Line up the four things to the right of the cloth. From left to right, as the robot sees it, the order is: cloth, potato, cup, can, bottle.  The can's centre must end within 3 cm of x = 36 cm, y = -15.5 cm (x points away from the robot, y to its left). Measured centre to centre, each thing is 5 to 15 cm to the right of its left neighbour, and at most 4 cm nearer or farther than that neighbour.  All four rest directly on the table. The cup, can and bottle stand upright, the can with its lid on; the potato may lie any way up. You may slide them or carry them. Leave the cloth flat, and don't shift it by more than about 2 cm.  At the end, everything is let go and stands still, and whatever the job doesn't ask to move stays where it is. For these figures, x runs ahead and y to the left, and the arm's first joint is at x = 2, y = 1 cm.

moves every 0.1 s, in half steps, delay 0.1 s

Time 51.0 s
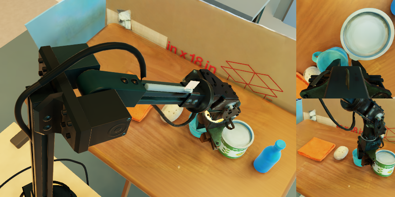C555 R529635319499599516478484596020

hold
hold
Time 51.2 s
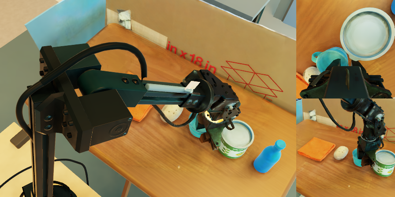C555 R529635319499599516478484596020

hold
R500486498
R502472496
R505454493500500500531
R507442491500502498531
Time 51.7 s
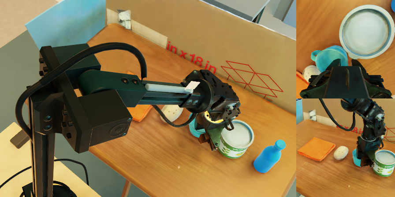C555 R528634318496599515478485596026

R509436495502502496519
R507440495
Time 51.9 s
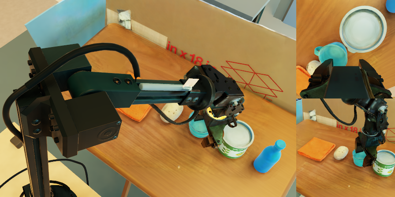C555 R528629317496599515478484596049

R507450495
R507456495
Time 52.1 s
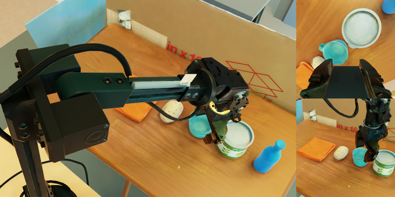C555 R529624317495599516478483596050

R506472497
R506484499
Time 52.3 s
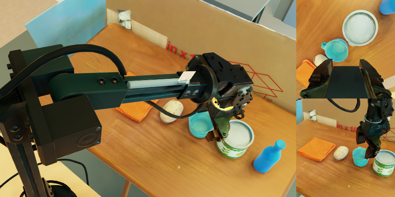C555 R529621317496599517478483596050

R504492500
R502492498
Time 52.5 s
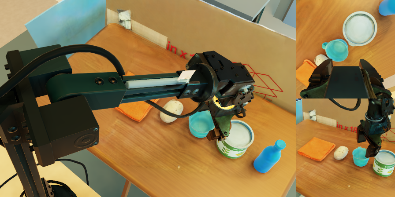C555 R529620317496598517478483596050

R502492498
R504494498
R502494500
R502496500
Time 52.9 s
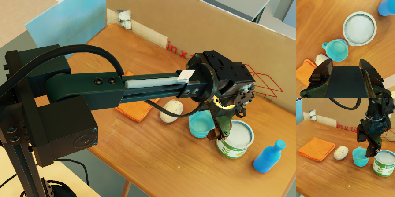C555 R529620317496599517479483596050

hold
hold
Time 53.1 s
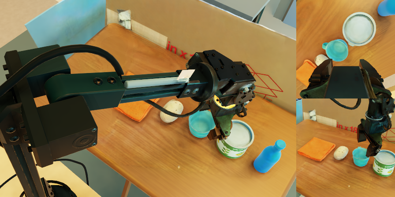C555 R529620317497599517479483596050

hold
hold
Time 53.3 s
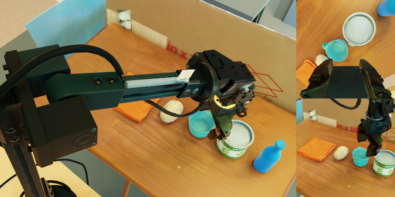C555 R529620317497599517478483596050

hold
hold
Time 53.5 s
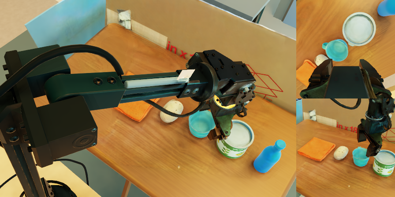C555 R529620317497599517478483596050

hold
hold
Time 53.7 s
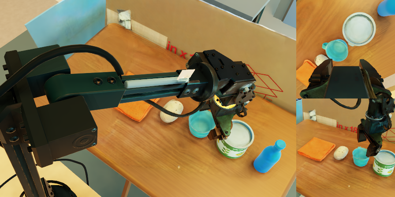C555 R529620317497599517479483596050

hold
hold
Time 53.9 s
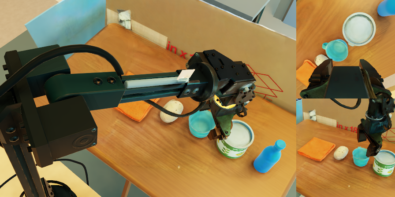C555 R530620317497599517479483596050

hold
hold
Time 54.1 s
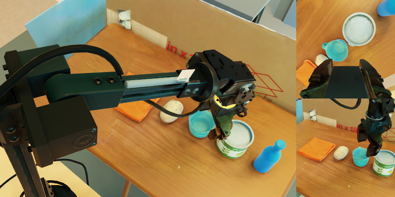C555 R530620317497599517478483596050

done
